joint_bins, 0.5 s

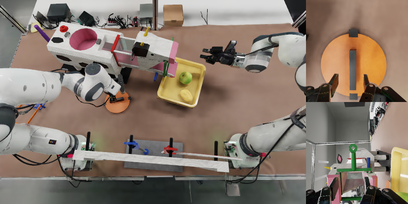R joints 0 9 -1 -141 103 96 -61, 509 -279 274, 25 97 0, -1 0 -100, 47. L joints -11 -7 -29 -159 -7 157 43, 309 286 97, 1 -1 -100, -97 -24 -1, 46. Camera -85 10 1040, 35 2 -94, 0 -100 -2

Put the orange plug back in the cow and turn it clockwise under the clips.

128 128 128 128 128 128 128 141 133 152 132 130 169 145 100 138
